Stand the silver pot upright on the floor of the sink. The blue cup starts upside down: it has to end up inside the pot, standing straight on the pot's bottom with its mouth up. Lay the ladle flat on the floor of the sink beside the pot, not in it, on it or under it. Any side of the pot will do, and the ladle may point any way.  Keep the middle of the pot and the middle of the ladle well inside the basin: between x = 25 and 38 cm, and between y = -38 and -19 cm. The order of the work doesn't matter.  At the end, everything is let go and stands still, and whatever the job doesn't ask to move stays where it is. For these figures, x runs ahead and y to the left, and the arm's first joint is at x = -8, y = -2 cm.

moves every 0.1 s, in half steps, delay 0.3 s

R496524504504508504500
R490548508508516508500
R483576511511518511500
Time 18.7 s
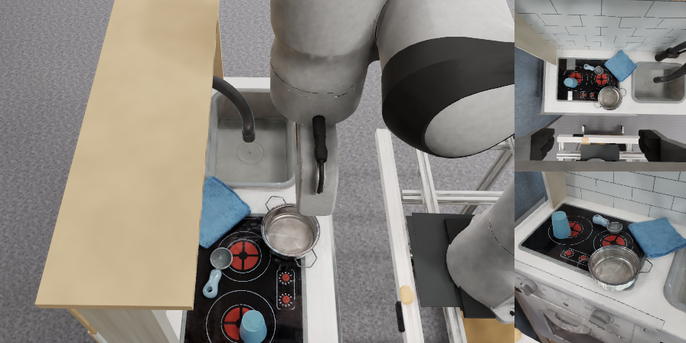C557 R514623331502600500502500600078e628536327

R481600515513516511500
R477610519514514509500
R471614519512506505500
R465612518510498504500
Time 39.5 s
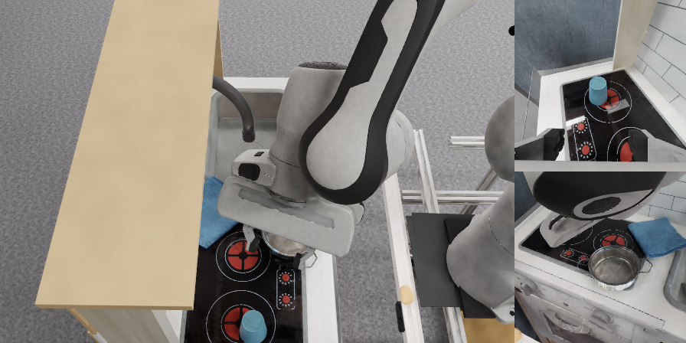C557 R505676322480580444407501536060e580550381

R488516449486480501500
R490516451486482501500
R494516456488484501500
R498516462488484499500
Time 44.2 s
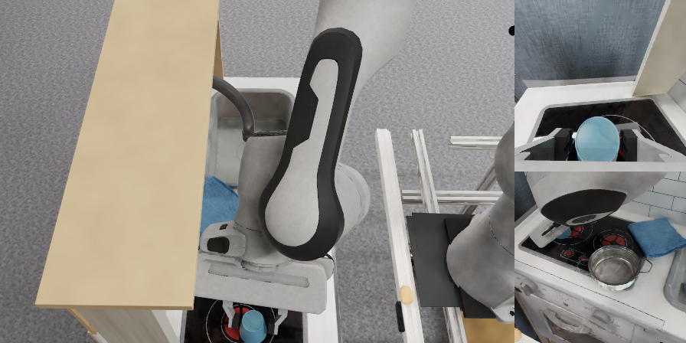C557 R498688301489571431401500516044e556571388

R502500502500500500495
R502498502500500500495
R502498502500500500495
R502498502500500500509
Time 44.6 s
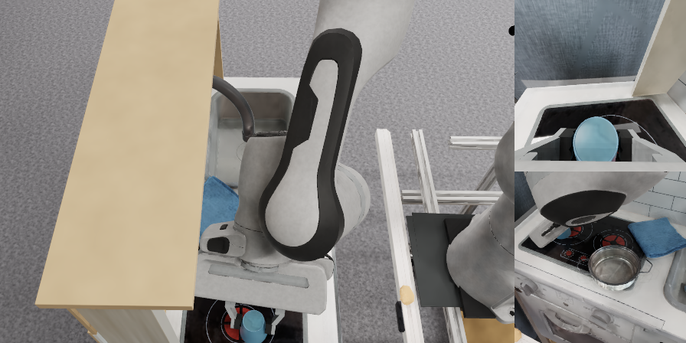C557 R497688301489571431401500516036e556572388

hold
hold
hold
hold
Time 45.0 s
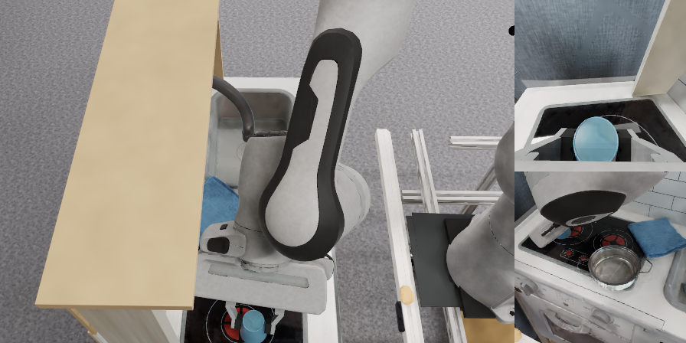C557 R497688301489571431401500516035e556572388

hold
hold
R504500498
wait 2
R504478500506498496500
R506456504512496495500
R513446511529496487500
R521446521545496480500
R529456529559496475500
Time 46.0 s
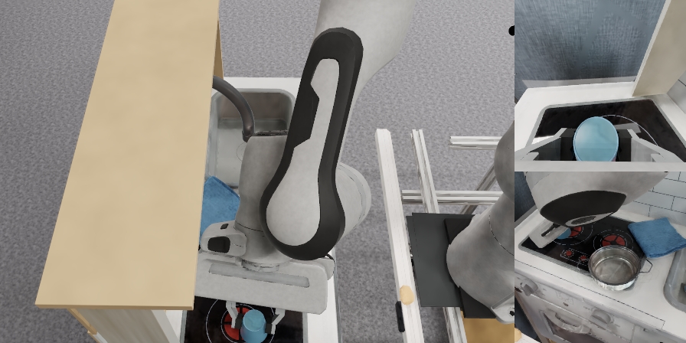C557 R497688301489571430401500515035e557570388

R530466532569496471500
R527474529573498474500
R521476527573502478500
R513478523573504482500
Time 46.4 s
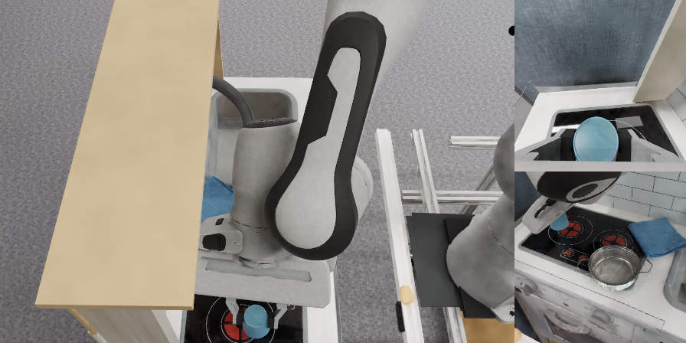C557 R499681302495579438401504512035e559557377

R507480522571508485500
R499484520569508489500
R489484515566508495500
R480490507564508499500
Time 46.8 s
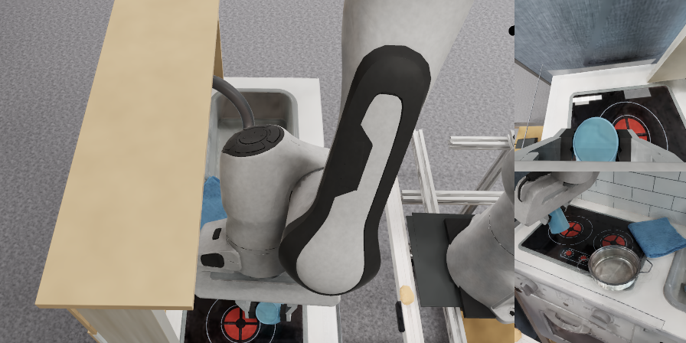C557 R505680304509595469402514513035e560540349

R474500501560510503500
R464516494556510509500
R459530486551508513500
R459528480535506512500
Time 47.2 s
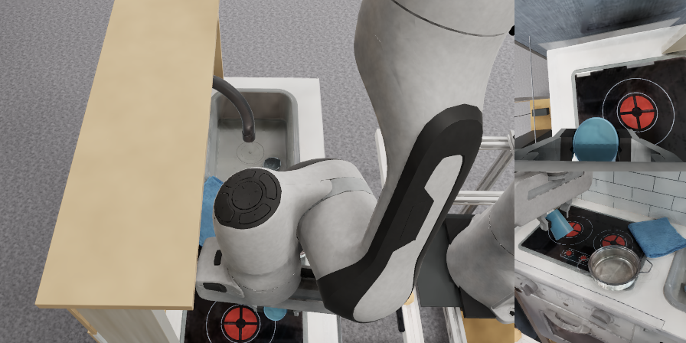C557 R507681307513599498402514517035e561537335

R459536476522506509500
R459536478514506509500
R461526482510506508500
R463518476506506508500
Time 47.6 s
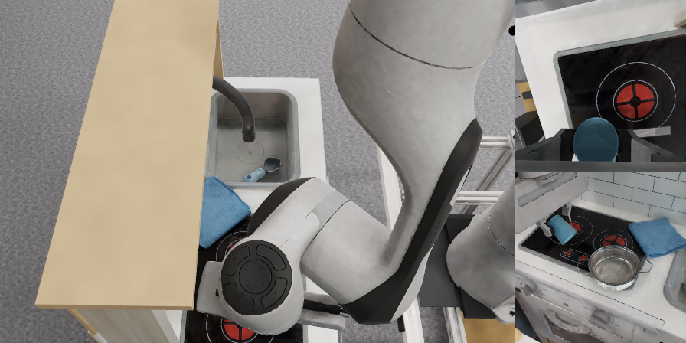C557 R506686308510597523402505520035e555540330

R464510468504506508500
R466512466504504506500
R468514466502504506500
R468514466502506506500
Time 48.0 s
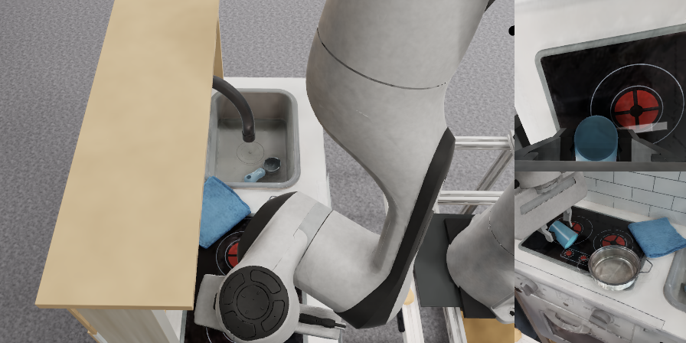C557 R504690307509596526402503521036e550543330

R468516468502506506500
R469518470502506506500
R469516470502506506500
R469512474502506506500
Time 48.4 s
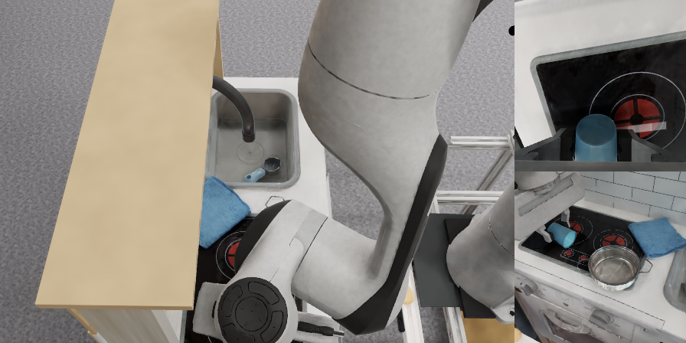C557 R504692305508596526402503521036e548544329

R471508475502506506500
R471508475500506506500
R471508475500504506500
R471508475500504506500
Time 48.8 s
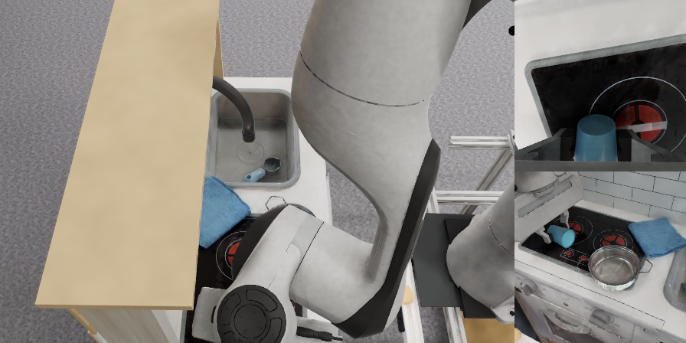C557 R503693304508596527402503521035e546545329

R471508475500506506500
R471508475500506506500
R471508475500506506500
R471504475500506506523
R471502475500506506523
R475496483486506509513
R476486491471506513500
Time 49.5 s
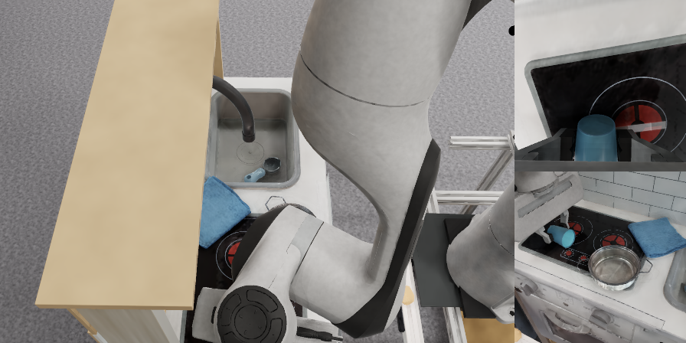C557 R503693304508596527402503521040e546545329

R482480499459506516500
R489478511453504518500
R495476516453504518500
R497476514455502518500
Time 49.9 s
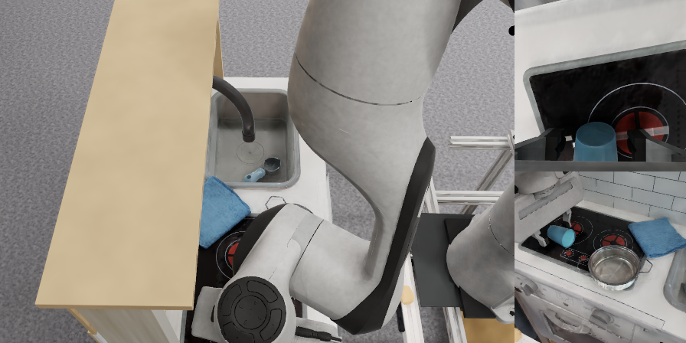C557 R503694303507598516402503522057e546546333

R494478508467502514500
R490482502471502513500
R488486495471502511500
R484490493473502511500
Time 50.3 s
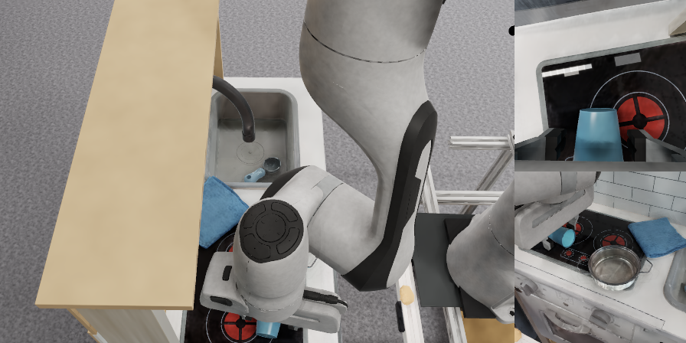C557 R505694307501600495402503522057e547546340

R486494495474504509500
R486498499472504509500
R484498495480504507500
R482498493486504507500
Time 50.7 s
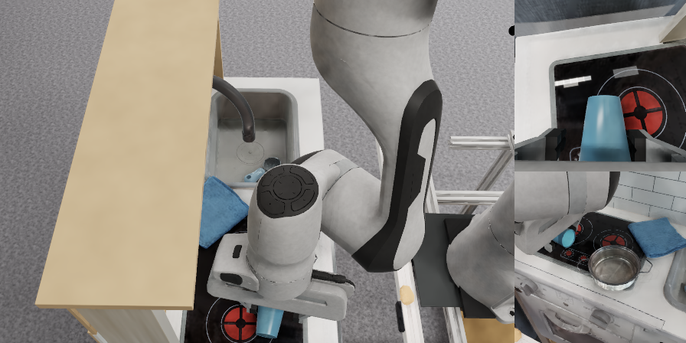C557 R506692309497598481402501521057e548548349

R480496491492502506500
R479494489
R478492493500502504495
R476492495500502504495
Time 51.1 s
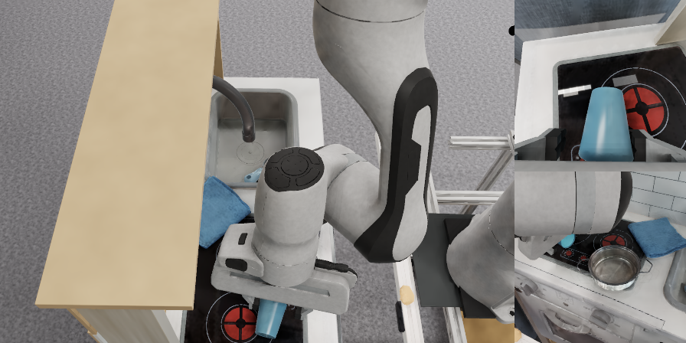C557 R507693310496596473403502522057e548550356

R478492495500502504494
R480494497500502502494
R486496499500502502494
R492498502500502500494
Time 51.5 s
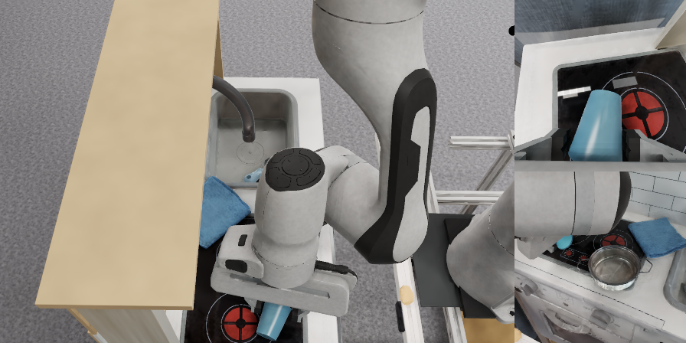C557 R506693309495596472402501522049e548551356

R498502502502502498495
R502502502502500498495
R502502502502500498507
hold
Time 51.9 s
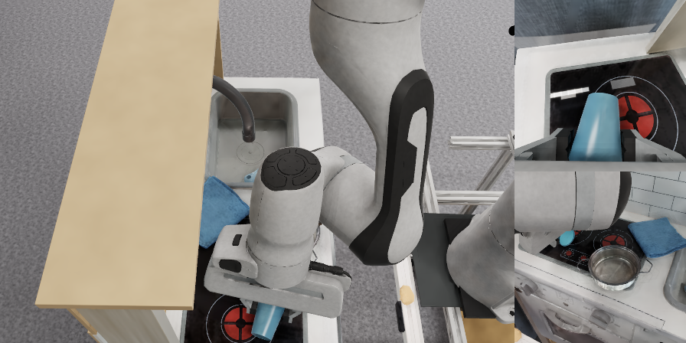C557 R504692308493596471403500523041e547551356

R504502500
hold
hold
hold
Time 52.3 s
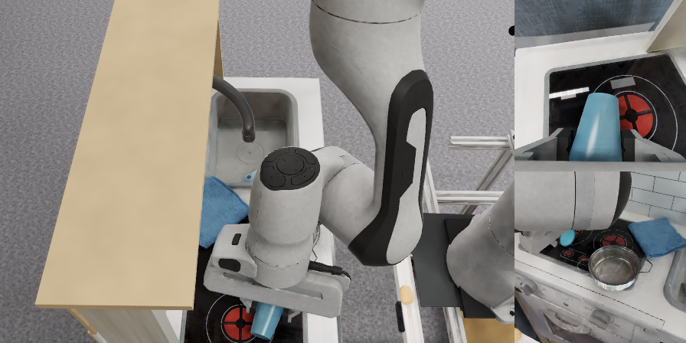C557 R504692308493596472403500523041e547551356

hold
hold
hold
hold
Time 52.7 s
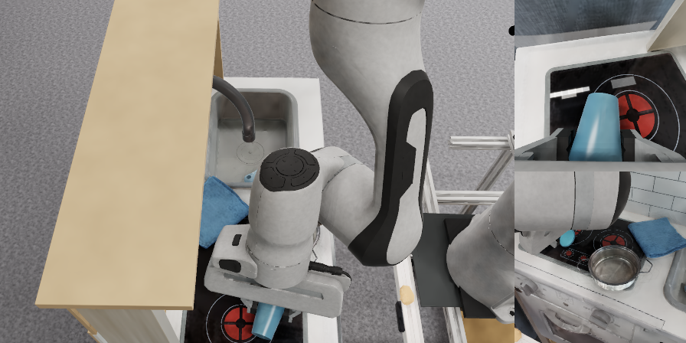C557 R504692308494596472403501523041e547551356

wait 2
R500478508506500500500
R499458512510500498500
R499444526526498497500
R500436544538496496500
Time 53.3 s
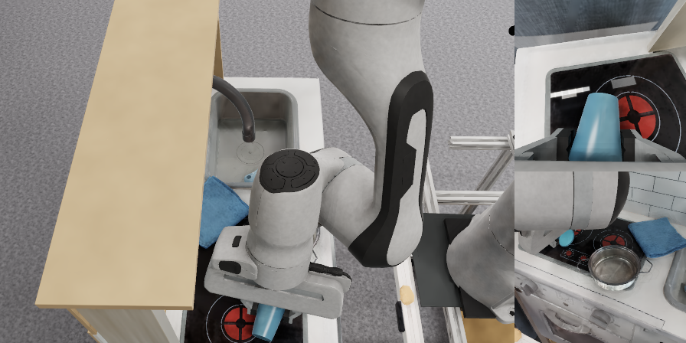C557 R504692308494596472403501523041e548550355

R505440556550496494500
R511444559554496495500
R515448559556496495500
R515452557558498495500
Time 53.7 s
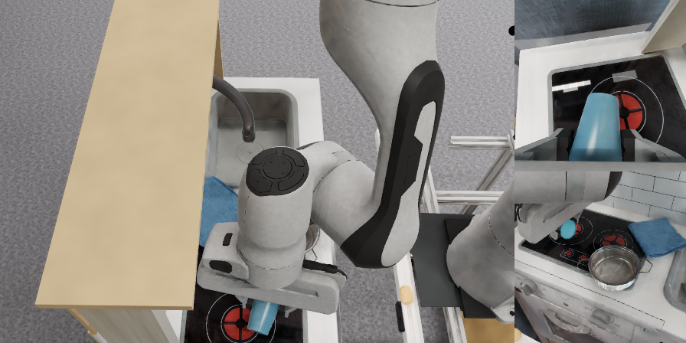C557 R502687310498598482402502522041e554545353

R515456555558500495500
R511458553556500497500
R505460552556498497500
R501462556556496499500
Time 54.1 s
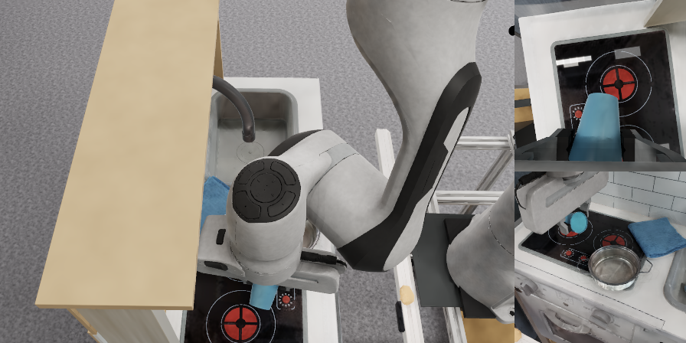C557 R503681318503600508402502518041e562537341

R499466558558494501500
R497470558556494501500
R499474558556492501500
R499476556556492501500
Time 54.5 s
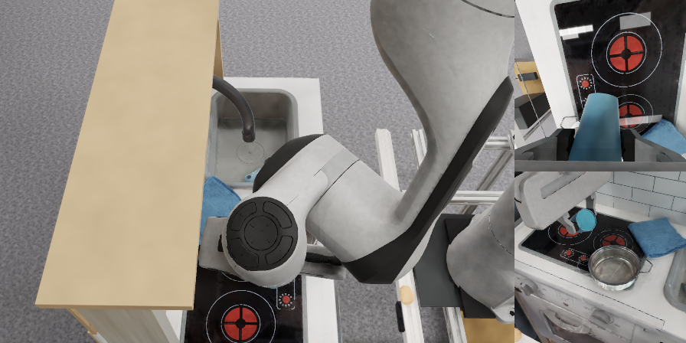C557 R506675326509592538401503517041e567534333

R501482556554492501500
R501488554554492501500
R505500554552492501500
R507512554550492500500
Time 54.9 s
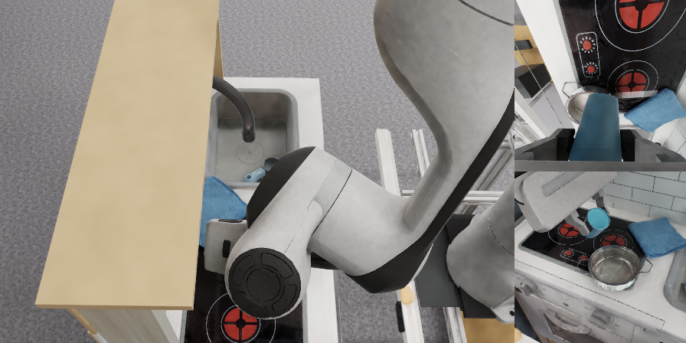C557 R509671333511579560401502514041e567534331

R515532557546492500500
R519546557542492502500
R512548543530494503500
R505558528518494505500
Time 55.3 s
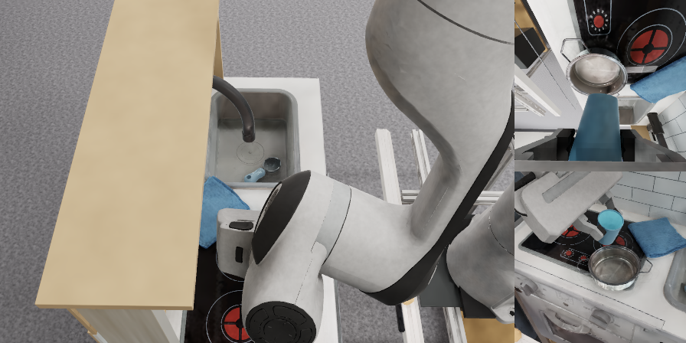C557 R512668342510559580401502511041e563536331

R493558518508496506500
R487556513504496508500
R484544509504496508500e451536516
R482540509504496508500e457534512
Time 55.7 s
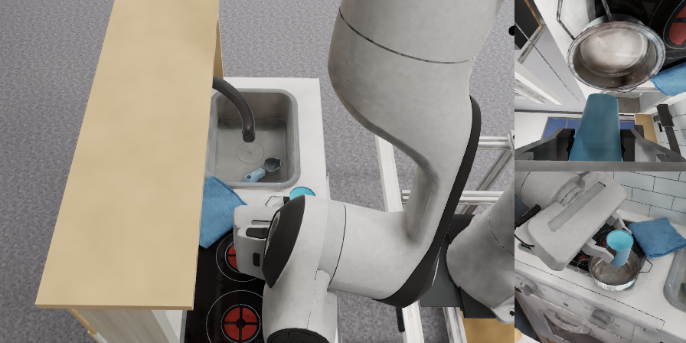C557 R518674348510546588400504509041e552542336

R482536507504496508500
R482536507502494510500
R482536507502494510500
R484536509502496510500
